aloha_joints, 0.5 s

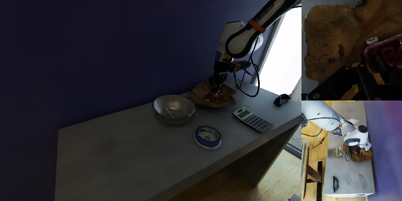R joints 4 36 2 -113 -2 151 10, 606 67 56, 1 0 -100, 4 100 0, 24. Camera 162 782 458, 72 -44 -53, -53 -85 -1
[0.073, 0.633, 0.030, -1.972, -0.037, 2.631, 0.179, 0.27]

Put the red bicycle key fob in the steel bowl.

[0.043, 0.566, 0.128, -1.995, -0.134, 2.567, -0.094, 0.26]
